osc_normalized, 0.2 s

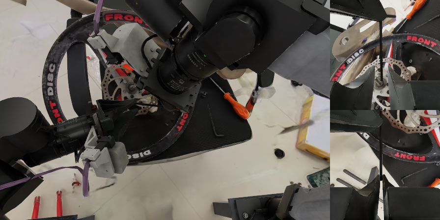R 224 -33 707, 17 37 -91, 90 -43 -1, 4. L 238 38 676, 33 -93 -14, -63 -11 -77, 19. Camera 57 3 1044, 42 -8 -90, -9 -99 5

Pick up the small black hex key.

[0.000, -0.004, 0.007, 0.002, -0.006, -0.001, 1.00, 0.011, -0.039, -0.001, 0.000, 0.000, 0.000, 0.55]
